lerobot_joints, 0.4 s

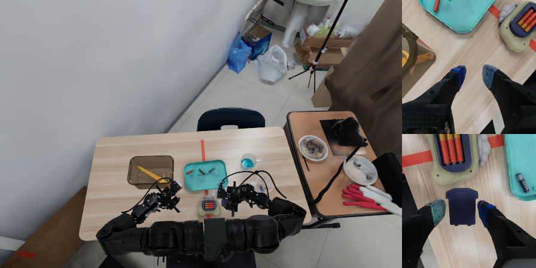R joints 28 50 -66 101 36 28 -47, 208 -94 83, 6 36 -93, 99 -17 0, 44. L joints -11 -70 48 112 -50 -9 34, 232 151 129, 34 -41 -85, -76 -65 0, 24. Camera -109 45 1244, 53 -2 -85, -4 -100 0
{"right_j1.pos": 28.2, "right_j2.pos": 50.3, "right_j3.pos": -65.6, "right_j4.pos": 101.2, "right_j5.pos": 36.2, "right_j6.pos": 28.1, "right_j7.pos": -46.7, "right_grip.pos": 47, "left_j1.pos": -11.1, "left_j2.pos": -69.8, "left_j3.pos": 47.9, "left_j4.pos": 111.7, "left_j5.pos": -49.8, "left_j6.pos": -8.8, "left_j7.pos": 34.1, "left_grip.pos": 25}

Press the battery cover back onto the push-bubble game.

{"right_j1.pos": 32.4, "right_j2.pos": 37.5, "right_j3.pos": -68.5, "right_j4.pos": 98.1, "right_j5.pos": 37.2, "right_j6.pos": 28.2, "right_j7.pos": -55.2, "right_grip.pos": 33, "left_j1.pos": -11.1, "left_j2.pos": -69.8, "left_j3.pos": 47.9, "left_j4.pos": 111.7, "left_j5.pos": -49.8, "left_j6.pos": -8.8, "left_j7.pos": 34.1, "left_grip.pos": 26}
